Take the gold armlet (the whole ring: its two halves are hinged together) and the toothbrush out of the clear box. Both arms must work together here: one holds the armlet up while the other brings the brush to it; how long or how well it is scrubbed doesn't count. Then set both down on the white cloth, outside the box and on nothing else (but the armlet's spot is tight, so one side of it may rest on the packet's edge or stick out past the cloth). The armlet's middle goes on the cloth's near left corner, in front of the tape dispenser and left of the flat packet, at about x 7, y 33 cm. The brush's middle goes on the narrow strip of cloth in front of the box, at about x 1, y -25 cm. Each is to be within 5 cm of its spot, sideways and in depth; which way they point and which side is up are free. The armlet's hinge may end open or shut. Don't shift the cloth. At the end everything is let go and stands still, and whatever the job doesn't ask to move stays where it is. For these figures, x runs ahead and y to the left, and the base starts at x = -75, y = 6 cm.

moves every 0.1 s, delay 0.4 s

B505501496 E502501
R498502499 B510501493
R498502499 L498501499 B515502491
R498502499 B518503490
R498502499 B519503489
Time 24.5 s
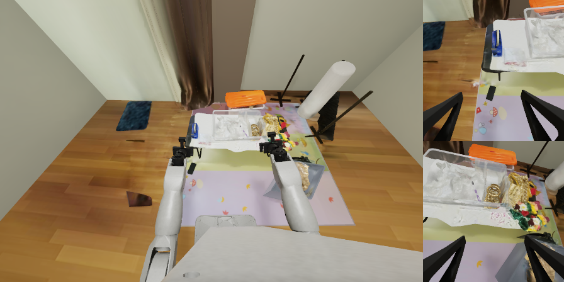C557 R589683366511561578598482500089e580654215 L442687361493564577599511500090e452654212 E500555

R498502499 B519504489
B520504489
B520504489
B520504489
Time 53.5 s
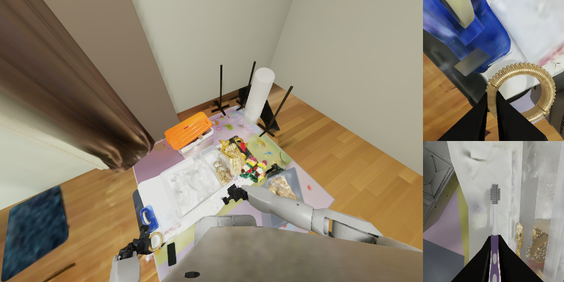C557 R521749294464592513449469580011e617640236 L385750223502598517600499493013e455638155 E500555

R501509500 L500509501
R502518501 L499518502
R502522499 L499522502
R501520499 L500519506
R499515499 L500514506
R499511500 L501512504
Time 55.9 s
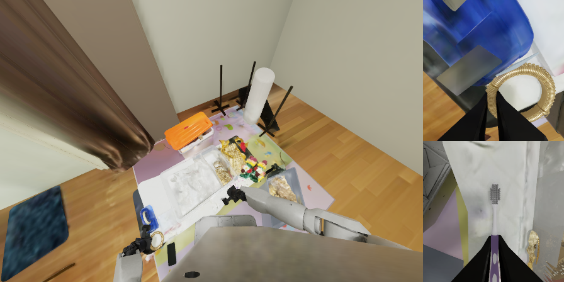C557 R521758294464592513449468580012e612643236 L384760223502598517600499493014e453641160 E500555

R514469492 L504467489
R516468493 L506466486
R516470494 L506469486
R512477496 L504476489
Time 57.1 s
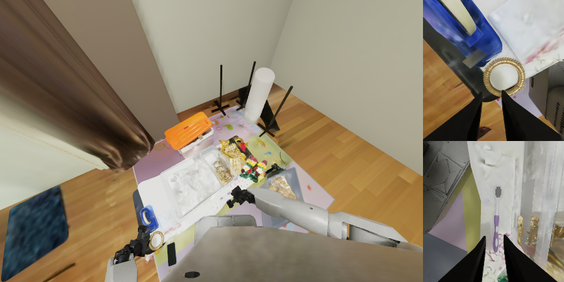C557 R527740289464592513448469579026e627636233 L387741222501598518600500492029e457634149 E500555

hold
hold
hold
hold
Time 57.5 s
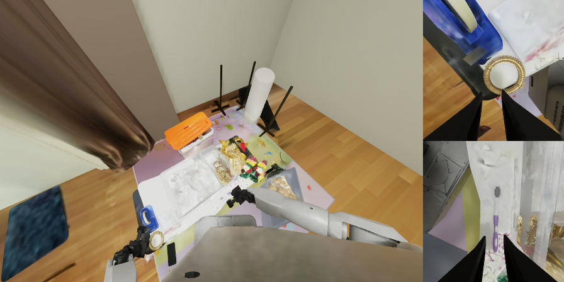C557 R526740289463592513448469579026e627636233 L387741221501598517600500492029e457634149 E500555

hold
hold
hold
hold
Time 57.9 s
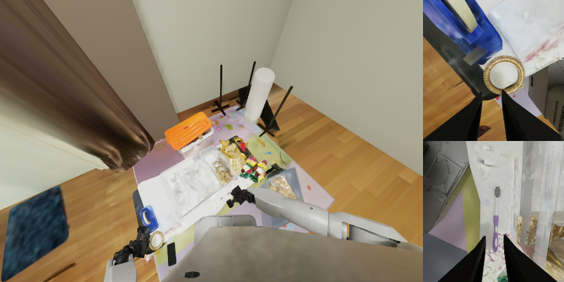C557 R526740289463592513448469579026e627636233 L387741221501598517600500492029e457634149 E500555

hold
hold
hold
hold
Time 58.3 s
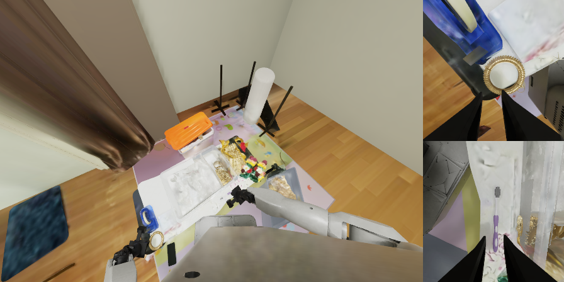C557 R526740289463592513448469579026e627636233 L387741221501598517600500492029e457634149 E500555

done
